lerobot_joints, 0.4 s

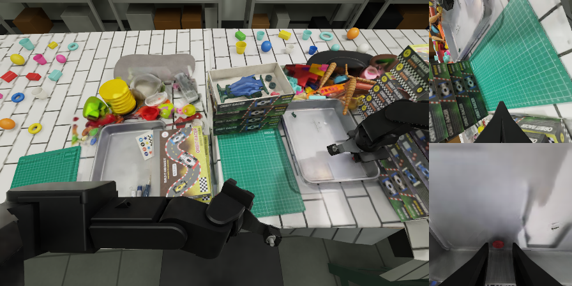R joints -62 53 106 -72 -23 46 37, 483 -433 17, 0 -27 -96, 100 8 -2, 28. L joints 28 -24 -88 120 -18 -22 -66, 341 -48 112, 55 -47 -69, -63 31 -71, 0. Torso joints 12. Base. Camera 220 23 580, 49 0 -87, 0 -100 -1
{"right_j1.pos": -62.4, "right_j2.pos": 53.0, "right_j3.pos": 106.1, "right_j4.pos": -72.4, "right_j5.pos": -23.0, "right_j6.pos": 46.1, "right_j7.pos": 37.3, "right_grip.pos": 28, "left_j1.pos": 27.9, "left_j2.pos": -23.6, "left_j3.pos": -87.8, "left_j4.pos": 119.5, "left_j5.pos": -17.9, "left_j6.pos": -21.9, "left_j7.pos": -65.6, "left_grip.pos": 0, "t1.pos": 11.9, "forward.pos": 0.0, "left.pos": 0.0, "turn_left.pos": 0.0}

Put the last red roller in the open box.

{"right_j1.pos": -62.3, "right_j2.pos": 52.9, "right_j3.pos": 106.1, "right_j4.pos": -72.4, "right_j5.pos": -22.4, "right_j6.pos": 45.8, "right_j7.pos": 37.1, "right_grip.pos": 6, "left_j1.pos": 27.9, "left_j2.pos": -23.6, "left_j3.pos": -87.8, "left_j4.pos": 119.5, "left_j5.pos": -17.9, "left_j6.pos": -21.9, "left_j7.pos": -65.6, "left_grip.pos": 0, "t1.pos": 11.9, "forward.pos": 0.0, "left.pos": 0.0, "turn_left.pos": 0.0}
